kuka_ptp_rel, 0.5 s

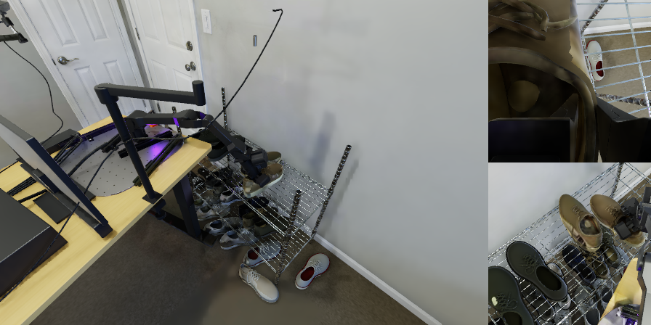R joints -74 173 127 -18 -6 -45, 185 -573 -202, 22 -39 -89, -49 -84 25, 7. Camera -517 -847 610, 66 35 -67, 46 -89 0

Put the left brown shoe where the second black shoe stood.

PTP_REL {A1 -0.04, A2 1.09, A3 0.90, A4 0.19, A5 -0.01, A6 0.03}
GRIP(27.6)
